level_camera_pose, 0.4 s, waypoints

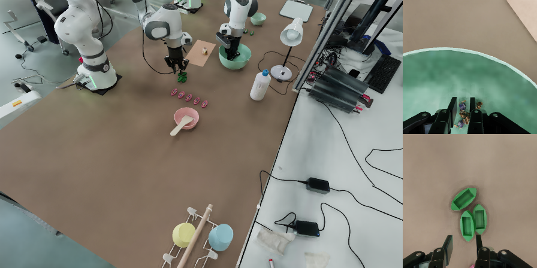R -80 823 990, 8 100 -3, 95 -9 -30, 36. L 230 843 1154, -1 100 0, -52 -1 86, 21. Camera 883, 5 82 57, 100 -6 0
R480706497508600497595491470036 L558711538499600500448499586021

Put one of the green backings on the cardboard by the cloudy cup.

R480706498508600497595491470036 L557715537500600500448500586021
